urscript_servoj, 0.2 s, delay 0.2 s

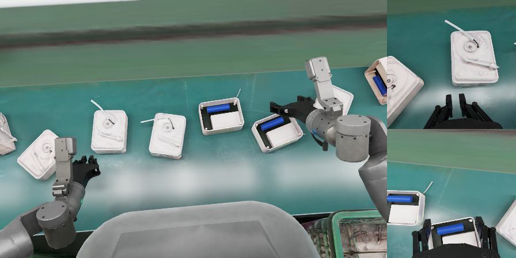R joints -10 42 -7 -117 61 54 -22, 432 -251 149, 63 19 -75, 20 -98 -8, 72. L joints -4 77 63 -123 -76 -6 44, 326 294 72, 70 0 -71, 1 -100 1, 13. Camera 116 15 921, 31 -2 -95, -6 -100 0
servoj([-0.1665, 0.7414, -0.1156, -2.0401, 1.0701, 0.9426, -0.3756]) # right
rq_move(0) # right
servoj([-0.0672, 1.3392, 1.0912, -2.1482, -1.3314, -0.1098, 0.7746]) # left
rq_move(209) # left

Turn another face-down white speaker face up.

servoj([0.1600, 0.6632, -0.4944, -1.8970, 1.3865, 0.8713, -0.7759]) # right
rq_move(206) # left
